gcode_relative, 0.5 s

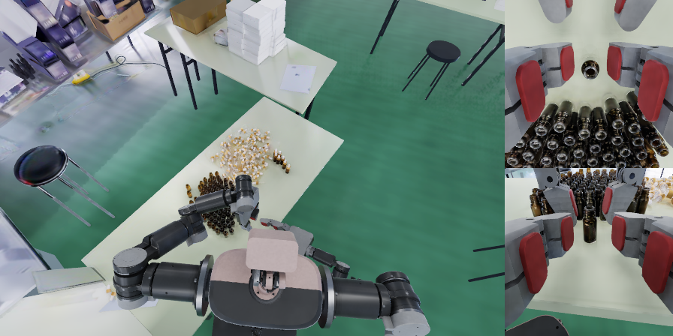R 320 26 58, 43 85 -31, 89 -46 -3, 49. L 338 65 52, -3 -8 -100, -92 40 0, 42. Camera -89 38 1300, 51 3 -86, 8 -100 1

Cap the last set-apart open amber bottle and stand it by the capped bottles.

T1 G91 G1 X3.1 Y6.0 Z-4.6 A0.2 B-0.1 C0.0 S48.9
T2 G91 G1 X34.4 Y1.2 Z35.8 A-6.4 B-0.5 C6.2 S48.1
